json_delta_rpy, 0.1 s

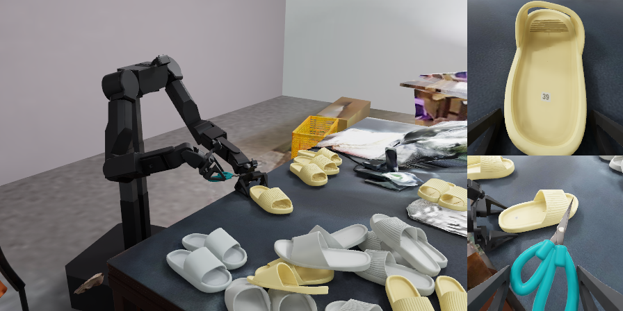R 501 -288 148, 71 37 -60, 46 -89 -1, 72. L 596 -118 12, 65 -57 -50, -66 -75 0, 100. Camera 1077 -1726 795, -32 88 -34, 94 34 0

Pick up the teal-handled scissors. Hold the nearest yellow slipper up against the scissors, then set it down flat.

{"right": {"grip": 0.50}, "left": {"position": {"x": -12.4, "y": 10.5, "z": 0.2}, "rotation": {"roll": -0.1, "pitch": -0.2, "yaw": 0.0}}}
